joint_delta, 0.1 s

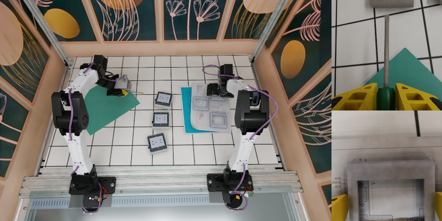R joints 1 119 80 -27 2 5, 474 -324 18, 41 -5 -91, -12 -99 0, 86. L joints -4 123 100 -56 35 92, 448 180 92, 13 -59 -80, -97 9 -23, 18. Camera -142 -20 933, 49 -1 -87, -2 -100 0

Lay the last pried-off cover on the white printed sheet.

R500500500500500500496 L502500506494506495482
